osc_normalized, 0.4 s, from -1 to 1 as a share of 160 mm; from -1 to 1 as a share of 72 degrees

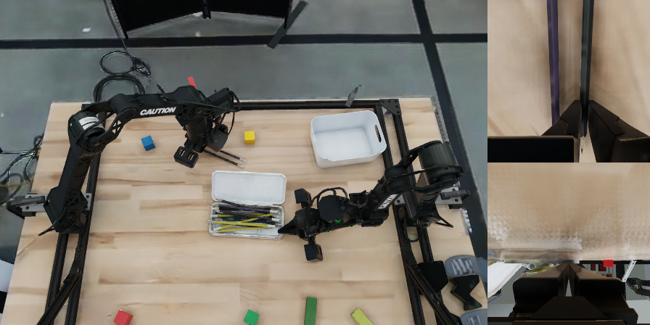R -35 -107 22, -8 87 -49, -100 -9 0, 0. L 226 125 14, 0 2 -100, -90 43 1, 5. Camera -302 -3 1035, 42 0 -91, -2 -100 -1

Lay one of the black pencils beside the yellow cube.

[0.005, -0.001, 0.000, 0.000, 0.000, 0.000, 1.00, -0.001, 0.001, -0.002, -0.001, 0.004, -0.005, 0.49]
